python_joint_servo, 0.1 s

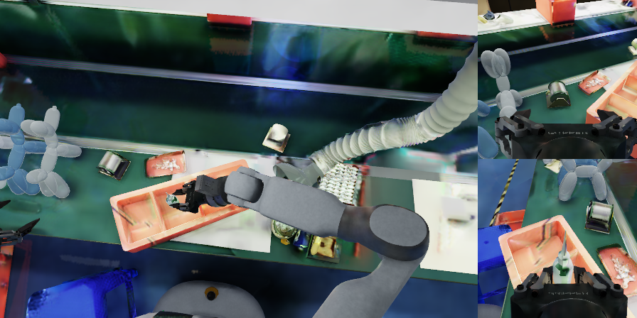R joints -156 -55 97 105 69 -18 -20, 391 107 156, 0 74 -67, 100 1 0, 31. L joints 143 -53 -113 -122 -52 34 52, 294 462 278, 74 -31 -60, -38 -93 1, 102. Camera 164 -123 1120, 37 4 -93, 11 -99 0
right.servo_j([-2.731, -0.967, 1.700, 1.828, 1.203, -0.321, -0.351])
right.gripper.move(0.031)
left.servo_j([2.496, -0.929, -1.966, -2.121, -0.900, 0.599, 0.915])
left.gripper.move(0.102)

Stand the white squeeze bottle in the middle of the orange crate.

right.servo_j([-2.736, -1.000, 1.690, 1.807, 1.215, -0.316, -0.335])
right.gripper.move(0.024)
